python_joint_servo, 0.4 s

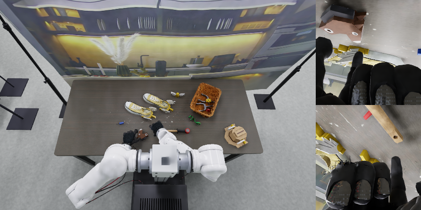R joints -94 -71 37 -111 -104 10 41, 301 41 55, -9 22 -97, -96 -27 3, 40, tips -6 -131 205, 0 -176 198, 2 -128 109, 15 -127 98, 24 -125 89. L joints 134 -45 -67 -115 49 20 27, 262 175 61, 26 -69 -67, 94 35 0, 39, tips -21 135 194, -11 178 190, -18 123 105, -6 123 92, 0 126 80. Camera -151 42 1347, 47 -2 -88, 0 -100 2
right.servo_j([-1.633, -1.238, 0.648, -1.933, -1.821, 0.173, 0.717])
right.gripper.move(0.040)
right.move_thumb(-0.006, -0.131, 0.205)
right.move_index(0.000, -0.176, 0.198)
right.move_middle(0.002, -0.128, 0.109)
right.move_ring(0.015, -0.127, 0.098)
right.move_little(0.024, -0.125, 0.089)
left.servo_j([2.336, -0.793, -1.175, -2.006, 0.850, 0.345, 0.478])
left.gripper.move(0.039)
left.move_thumb(-0.021, 0.135, 0.194)
left.move_index(-0.011, 0.178, 0.190)
left.move_middle(-0.018, 0.123, 0.105)
left.move_ring(-0.006, 0.123, 0.092)
left.move_little(0.000, 0.126, 0.080)

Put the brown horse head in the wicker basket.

right.servo_j([-1.626, -1.241, 0.665, -1.898, -1.716, 0.129, 0.591])
right.gripper.move(0.042)
left.servo_j([2.402, -0.740, -1.235, -2.025, 0.816, 0.317, 0.511])
left.gripper.move(0.042)
